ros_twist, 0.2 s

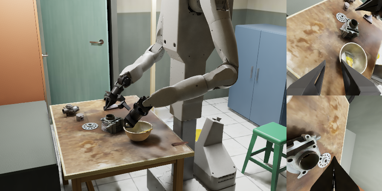R 532 -77 160, 68 26 -68, 69 7 72, 0. L 492 187 156, 21 -63 -75, -79 -56 25, 44. Base. Camera 1049 1622 883, -39 -86 -34, -91 41 0

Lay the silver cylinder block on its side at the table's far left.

right_twist: {linear: {x: -0.016, y: 0.001, z: -0.016}, angular: {x: -0.02, y: 0.09, z: 0.02}}
right_gripper: {position: 0.041}
left_twist: {linear: {x: 0.000, y: 0.000, z: 0.000}, angular: {x: 0.00, y: 0.00, z: 0.00}}
left_gripper: {position: 0.044}
cmd_vel: {linear: {x: 0.000, y: 0.000}, angular: {z: 0.00}}
